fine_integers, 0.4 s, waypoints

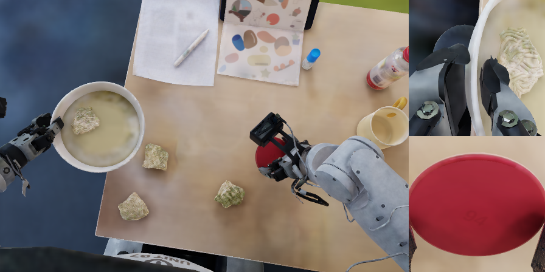R 333 -191 82, 14 38 -91, 79 -60 -13, 87. L 333 309 145, 74 -32 -59, 7 -84 54, 7. Camera 213 -41 920, 17 2 -98, 14 -99 0
33318,-19108,8205,-25416,-12145,-4290,8716,33257,30869,14492,23999,4013,10438,705

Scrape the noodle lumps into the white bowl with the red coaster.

32078,-12986,8195,-22131,-13859,-6353,7674,28512,38021,11609,24052,4031,10541,0
